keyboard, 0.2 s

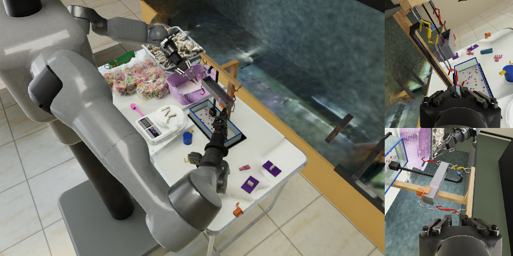R 121 737 683, 26 2 97, -23 -97 8, 19. L 16 863 995, 64 46 -61, -76 43 -48, 14. Camera 1059, 0 77 63, 100 0 0

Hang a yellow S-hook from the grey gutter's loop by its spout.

R> a18 f34 s4 k6 q7 l9 x1 L> a4 r2 w4 x1
